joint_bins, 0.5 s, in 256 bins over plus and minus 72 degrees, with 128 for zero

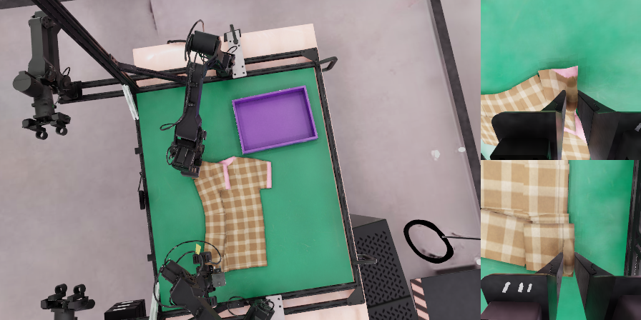R joints 50 94 55 -64 5 141, -154 -309 55, 23 -7 -97, 0 -100 7, 12. L joints -24 106 66 -35 -2 83, -150 108 56, -7 -27 -96, 26 92 -28, 12. Camera 5 -56 1214, 0 12 -99, 99 -15 -1

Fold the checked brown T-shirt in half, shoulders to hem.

128 133 129 131 126 127 0 126 131 128 130 127 126 0
